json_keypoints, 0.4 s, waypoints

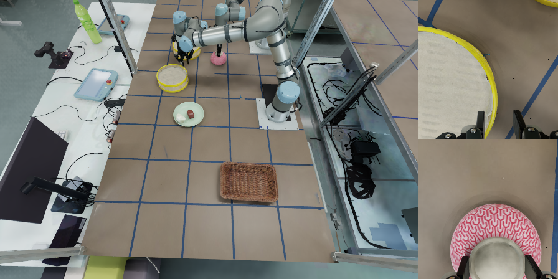R 389 -153 71, 0 0 -100, 0 -100 0, 62. L 627 40 121, -1 -1 -100, -86 -50 2, 34. Camera 447 1126 1014, 0 -48 -88, -100 -3 2
{"right": {"points": [388.8, -153.0, 191.3, 388.8, -111.9, 71.3, 388.7, -194.3, 71.4]}, "left": {"points": [628.0, 41.2, 240.8, 603.2, 26.1, 121.2, 650.0, 53.3, 120.3]}}

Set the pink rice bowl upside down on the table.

{"right": {"points": [389.1, -152.9, 189.0, 388.8, -103.3, 68.9, 388.8, -203.1, 69.1]}, "left": {"points": [627.8, 39.3, 222.9, 604.5, 26.1, 102.9, 650.7, 53.0, 102.8]}}
